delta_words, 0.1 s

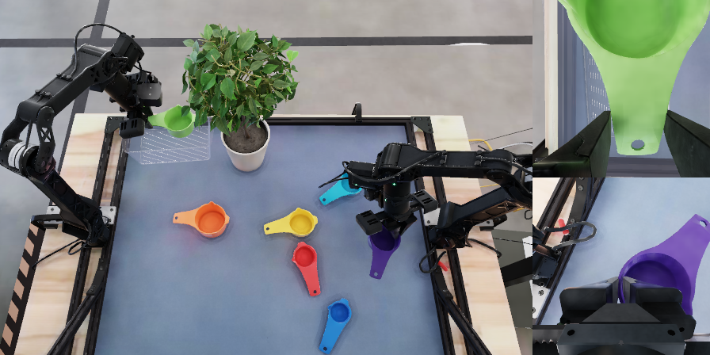R 327 921 269, 19 86 -47, -93 2 -36, 4. L -307 884 573, 25 97 0, 6 -1 -100, 33. Camera 1027, 1 91 42, 100 -1 0

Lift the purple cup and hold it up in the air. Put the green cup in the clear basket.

R tipaway 0 close 4 L down 11 tipaway 0 close 33
